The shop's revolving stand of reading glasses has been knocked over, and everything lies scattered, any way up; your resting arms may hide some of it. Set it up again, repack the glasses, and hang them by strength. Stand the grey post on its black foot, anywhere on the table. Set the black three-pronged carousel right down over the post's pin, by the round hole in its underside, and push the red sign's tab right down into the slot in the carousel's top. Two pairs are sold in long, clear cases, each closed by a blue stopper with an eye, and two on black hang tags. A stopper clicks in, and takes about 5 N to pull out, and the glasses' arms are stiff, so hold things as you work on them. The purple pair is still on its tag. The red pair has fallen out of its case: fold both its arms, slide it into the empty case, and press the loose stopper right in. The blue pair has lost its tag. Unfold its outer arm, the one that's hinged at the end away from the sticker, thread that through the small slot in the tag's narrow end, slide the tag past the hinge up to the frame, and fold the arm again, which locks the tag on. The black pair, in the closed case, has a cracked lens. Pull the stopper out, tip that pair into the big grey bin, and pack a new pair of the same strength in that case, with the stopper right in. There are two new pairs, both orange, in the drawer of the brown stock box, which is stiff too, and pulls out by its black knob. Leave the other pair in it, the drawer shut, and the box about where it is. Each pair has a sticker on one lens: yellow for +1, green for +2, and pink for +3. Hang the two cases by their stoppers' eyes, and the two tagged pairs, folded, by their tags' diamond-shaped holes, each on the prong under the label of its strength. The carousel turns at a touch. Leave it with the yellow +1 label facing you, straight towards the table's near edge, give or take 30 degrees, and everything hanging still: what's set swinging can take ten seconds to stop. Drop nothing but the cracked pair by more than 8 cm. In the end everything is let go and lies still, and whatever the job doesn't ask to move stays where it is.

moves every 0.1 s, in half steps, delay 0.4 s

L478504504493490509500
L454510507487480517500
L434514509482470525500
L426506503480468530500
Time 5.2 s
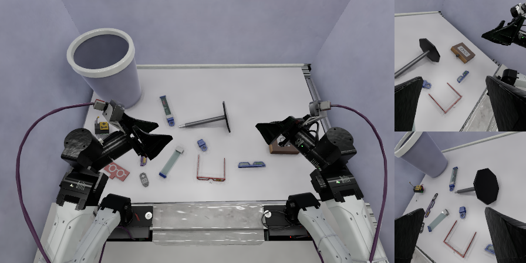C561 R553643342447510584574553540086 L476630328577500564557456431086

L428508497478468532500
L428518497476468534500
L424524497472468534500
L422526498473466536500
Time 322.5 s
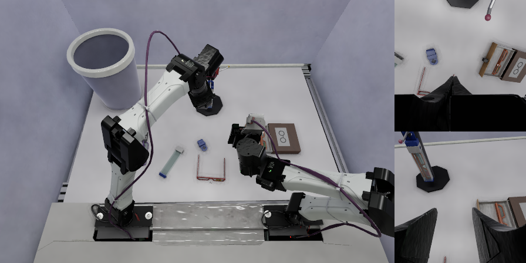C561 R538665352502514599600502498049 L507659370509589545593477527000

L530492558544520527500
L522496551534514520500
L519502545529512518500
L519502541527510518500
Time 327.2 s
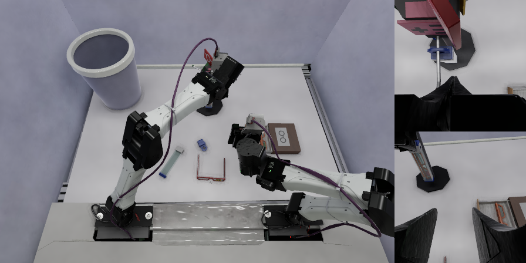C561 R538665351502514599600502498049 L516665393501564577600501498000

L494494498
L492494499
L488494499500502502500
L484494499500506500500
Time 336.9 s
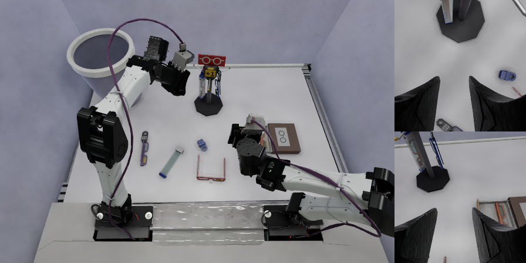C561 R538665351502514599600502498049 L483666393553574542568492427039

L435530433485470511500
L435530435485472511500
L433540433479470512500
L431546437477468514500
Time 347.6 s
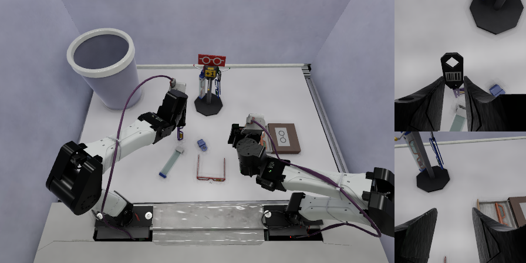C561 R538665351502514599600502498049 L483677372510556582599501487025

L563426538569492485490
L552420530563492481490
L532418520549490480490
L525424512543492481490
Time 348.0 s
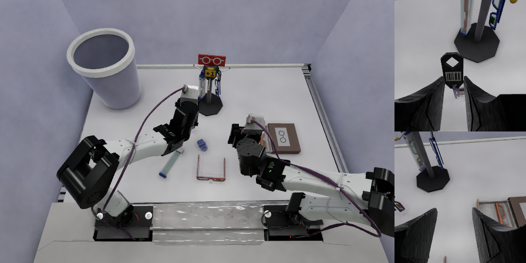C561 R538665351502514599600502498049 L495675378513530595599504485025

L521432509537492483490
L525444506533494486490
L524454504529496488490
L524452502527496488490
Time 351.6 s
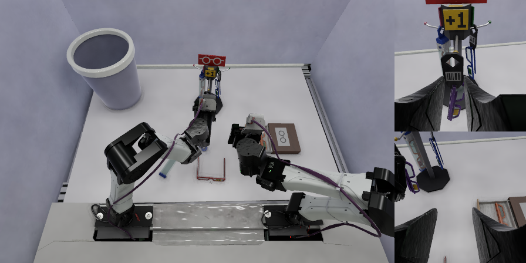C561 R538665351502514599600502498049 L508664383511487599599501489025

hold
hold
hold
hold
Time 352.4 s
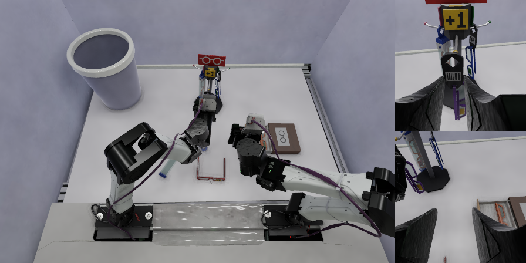C561 R538665351502514599600502498049 L508664383511487599599501489025

hold
hold
hold
L502500506498502500490
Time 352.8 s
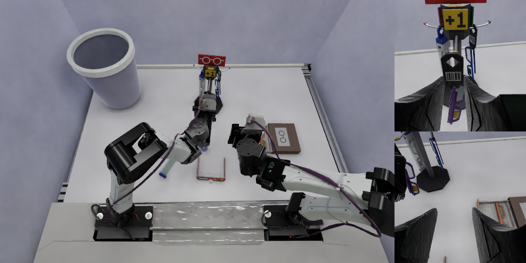C561 R538665351502514599600502498049 L508664383511487598599501489025

L503502512
L505502512
L507502514
L505506518
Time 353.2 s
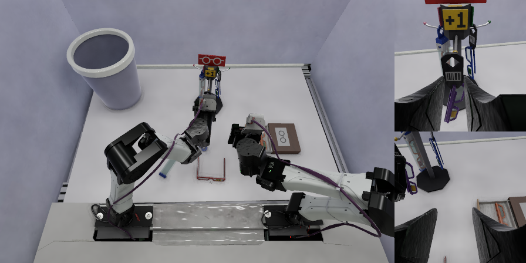C561 R538665351502514599600502498049 L508664383511487598599501489025

L501508516
L501514514
L499520510
L501522508
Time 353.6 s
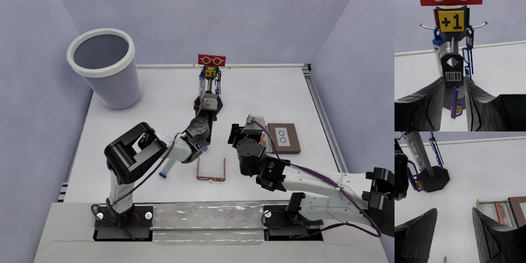C561 R538665351502514599600502498049 L510663384513486598599501487025

L501522508
L501520508
L499520508
L500522506
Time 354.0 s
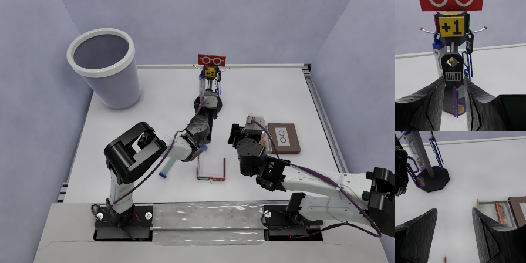C561 R538665351502514599600502498049 L510662384513486598599500487025

L500522504496500504490
L502516500
L502506500
hold
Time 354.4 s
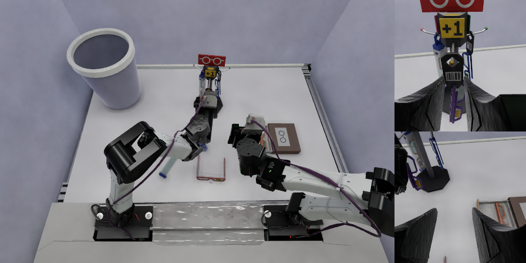C561 R538665351502514599600502498049 L510662385512486598599500488025

hold
hold
hold
hold
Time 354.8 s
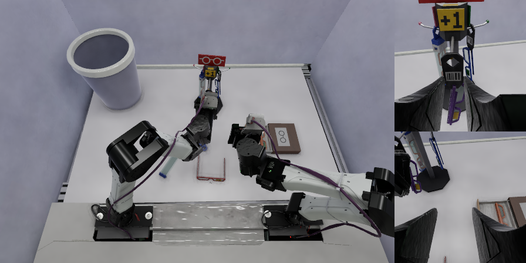C561 R538665351502514599600502498049 L510665386512488598599501488025

hold
hold
hold
hold
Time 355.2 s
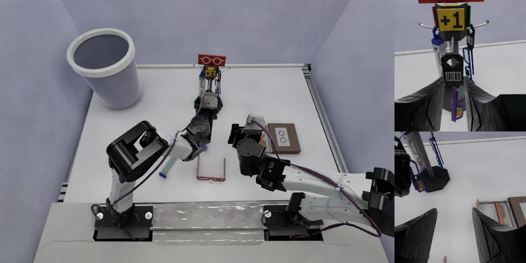C561 R538665351502514599600502498049 L510665386512488598599501488025

hold
hold
hold
hold
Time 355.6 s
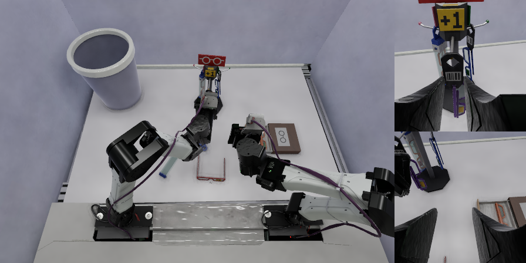C561 R538665351502514599600502498049 L510665386512488598599501488025

hold
hold
hold
hold
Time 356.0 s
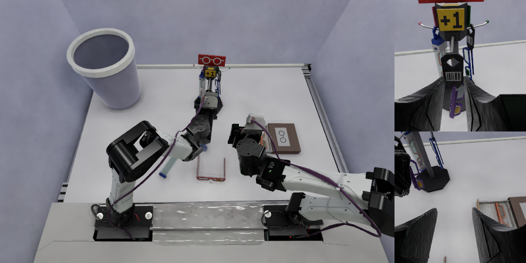C561 R538665351502514599600502498049 L510665386512488598599501488025

hold
L500498502
L498498504
L499498508
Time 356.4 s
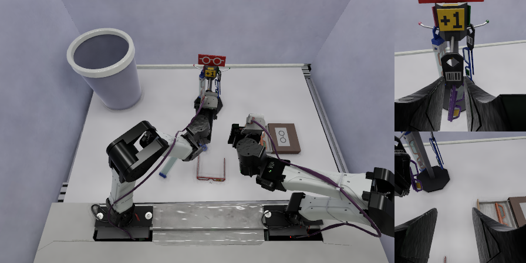C561 R538665351502514599600502498049 L510665386512488598599501488025

L499500510
L497502512
L495506514
L497510514496498500490
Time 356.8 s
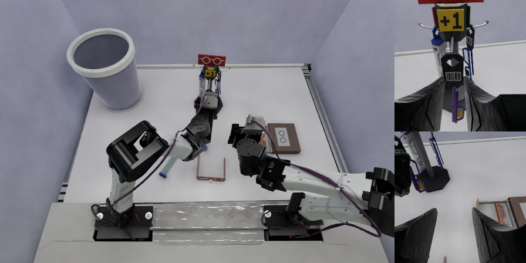C561 R538665351502514599600502498049 L510664386513487598599501487025

L497512514
L499514510
L497516508
L494516506
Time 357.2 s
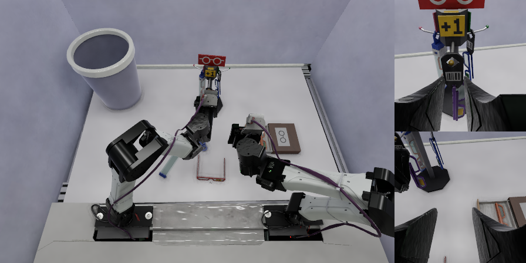C561 R538665351502514599600502498049 L510663387512486598599500488025

L494516506
L494516506
L496516506
L496514504
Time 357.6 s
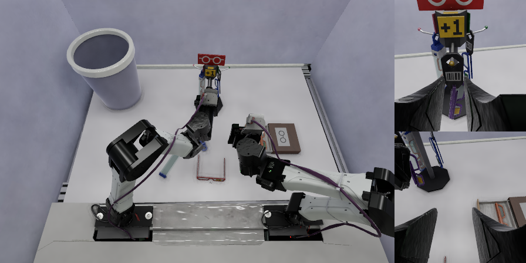C561 R538665351502514599600502498049 L510663388512486598599499488025

L500506500
L502498498
L504496496
L504496496
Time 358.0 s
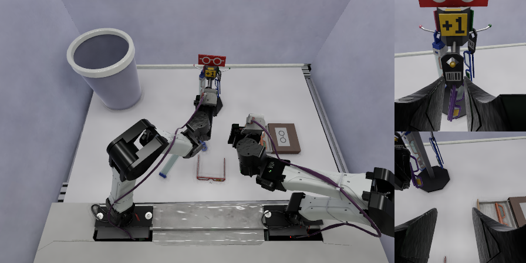C561 R538665351502514599600502498049 L509665389511488599599501489025

L502496496
L502496498
L500496498
L500496498
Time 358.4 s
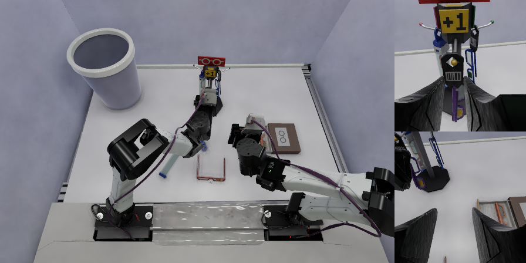C561 R538665351502514599600502498049 L509665389511489599599501489025

L500496498
L500496498
L498496500
L498496500
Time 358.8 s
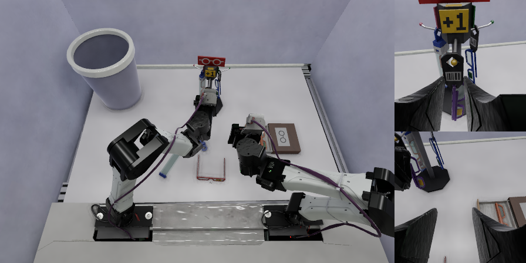C561 R538665351502514599600502498049 L509665389511489599599501489025

L498496500
hold
hold
hold
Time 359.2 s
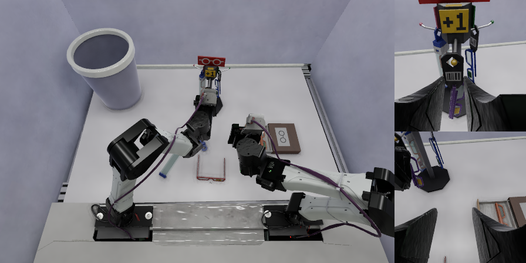C561 R538665351502514599600502498049 L509665389511489599599501489025

hold
hold
hold
hold
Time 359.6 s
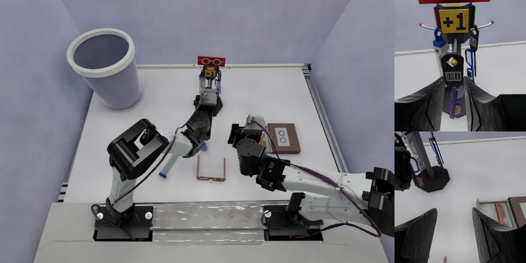C561 R538665351502514599600502498049 L509665389511489599599501489025

hold
hold
hold
hold
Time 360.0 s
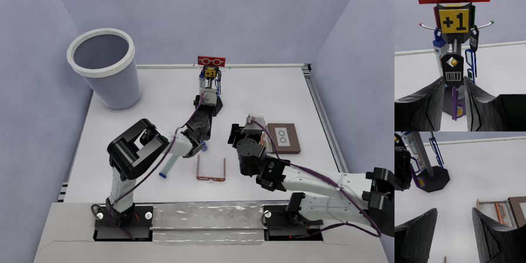C561 R538665351502514599600502498049 L509665389511489599599501489025

hold
hold
hold
hold
L500498502
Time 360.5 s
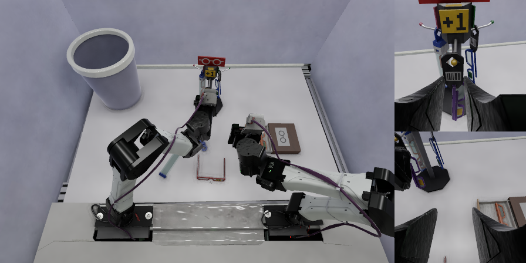C561 R538665351502514599600502498049 L509665389511489599599501489025

L502498502502502498490
L504496504
L506496506502502496490
L507500512
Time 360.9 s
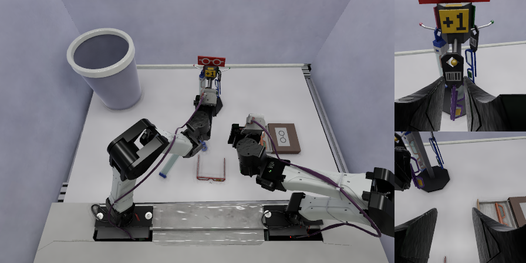C561 R538665351502514599600502498049 L509665389511489599599501489025

L509502517
L510504527
L509510535
L511516541
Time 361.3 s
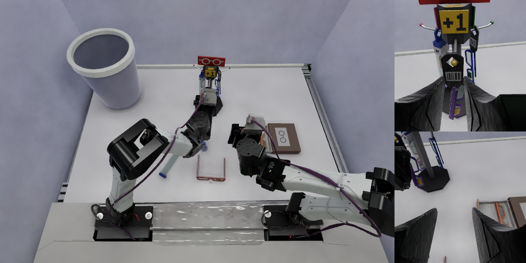C561 R538665351502514599600502498049 L509665389511488599599500489025

L511520541
L511526535
L508528531
L510528529
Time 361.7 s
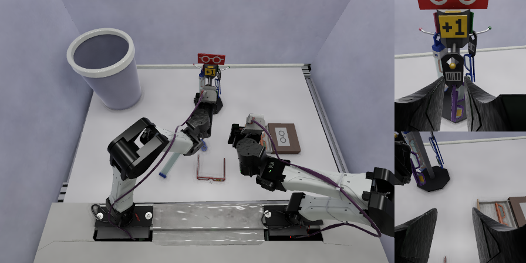C561 R538665351502514599600502498049 L510663392511486598599498489025

L510524529
L510518527
L508518522
L505522518
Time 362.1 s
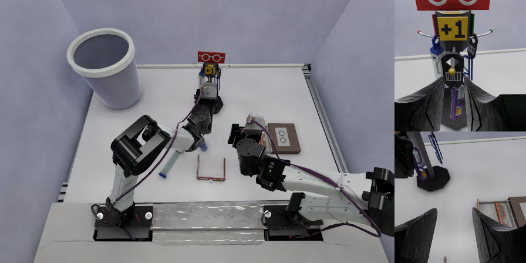C561 R538665351502514599600502498049 L510664395511486598599498489025

L505522514
L505522514
L503518512
L505520512
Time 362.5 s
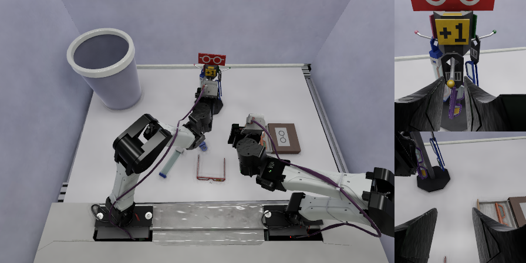C561 R538665351502514599600502498049 L511665397512487599599499488025

L505518512
L503518512
L503518510
L500518504
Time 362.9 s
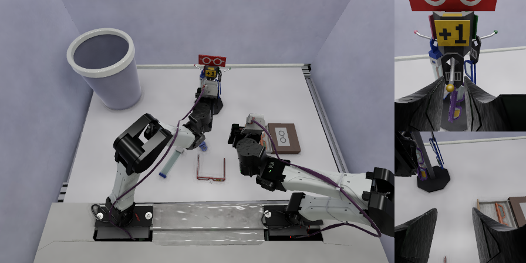C561 R538665351502514599600502498049 L511665398512487598599499488025

L502510502
hold
hold
hold
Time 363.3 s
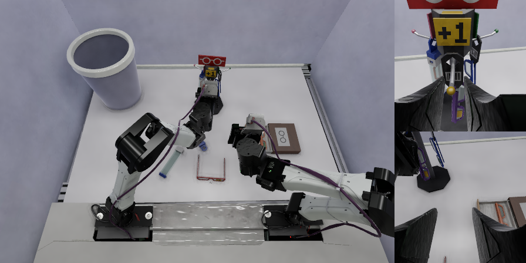C561 R538665351502514599600502498049 L511666399512487598599499488025

hold
hold
hold
hold
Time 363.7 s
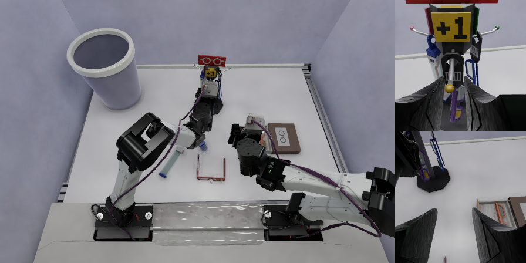C561 R538665351502514599600502498049 L511667399512488598599499488025

hold
hold
hold
hold
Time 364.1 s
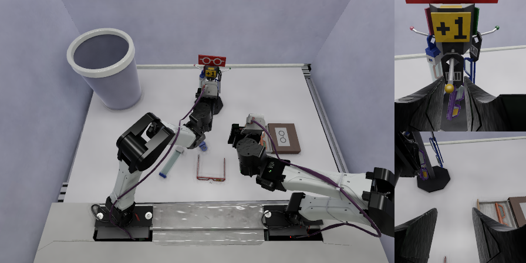C561 R538665351502514599600502498049 L511667399512488598599499488025

hold
hold
hold
hold
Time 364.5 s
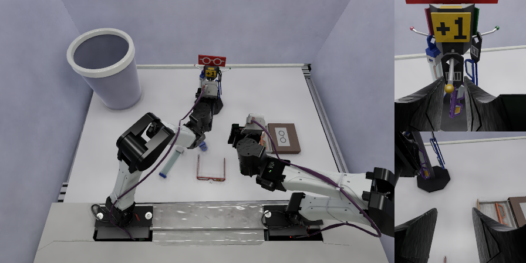C561 R538665351502514599600502498049 L511667399512488598599499488025

hold
hold
hold
hold
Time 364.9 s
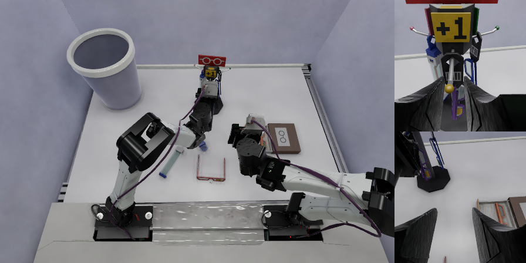C561 R538665351502514599600502498049 L511667399512488598599499488025

hold
hold
hold
hold
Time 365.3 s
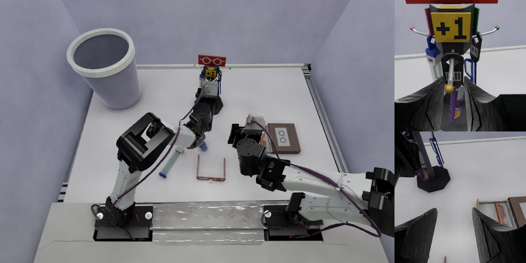C561 R538665351502514599600502498049 L511667399512488598599499488025

hold
hold
hold
hold
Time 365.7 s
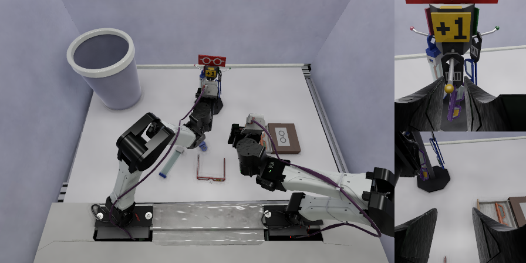C561 R538665351502514599600502498049 L511667399512488598599499488025

hold
hold
hold
hold
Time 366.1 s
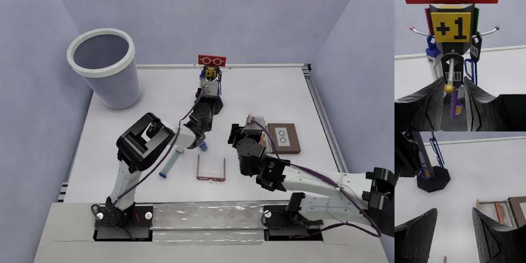C561 R538665351502514599600502498049 L511667399512488598599499488025

L500500500500500500522
L500500500500500500522
L500500500500500500521
hold
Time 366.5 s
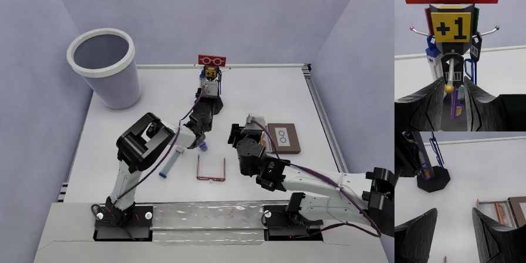C561 R538665351502514599600502498049 L511667399512488598599499488025

hold
hold
hold
hold
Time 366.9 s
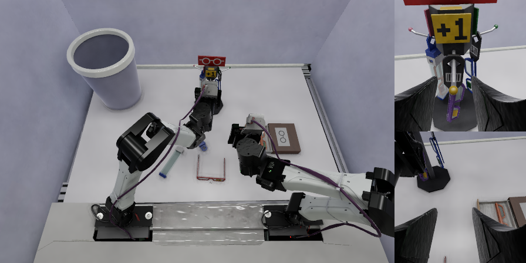C561 R538665351502514599600502498049 L511667399512488598599499488046

hold
hold
hold
hold
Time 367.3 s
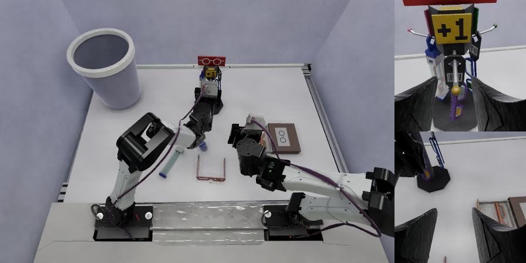C561 R538665351502514599600502498049 L511667399512488598599499488046

hold
hold
hold
hold
